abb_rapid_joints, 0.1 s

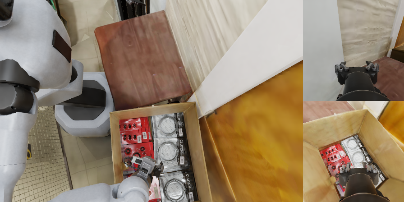R joints -152 -3 116 98 25 -28 -67, 439 -414 60, 27 27 -93, 90 -41 14, 52. L joints 101 -61 -72 -134 -41 34 21, 418 331 154, 92 -26 -30, -27 -96 1, 90. Camera 422 -354 976, 0 22 -98, 100 -2 0
T_ROB_R: MoveAbsJ [-152.4,-3.3,116.2,98.3,25.4,-27.8,-66.7], vmax, fine, tool0;
T_ROB_R: g_MoveTo 51.7;
T_ROB_L: MoveAbsJ [100.6,-60.9,-71.9,-134.5,-40.6,34.2,20.6], vmax, fine, tool0;
T_ROB_L: g_MoveTo 89.8;

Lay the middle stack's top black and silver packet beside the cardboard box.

T_ROB_R: MoveAbsJ [-154.3,-12.9,113.0,94.2,15.5,-25.0,-70.7], vmax, fine, tool0;
T_ROB_R: g_MoveTo 38.1;
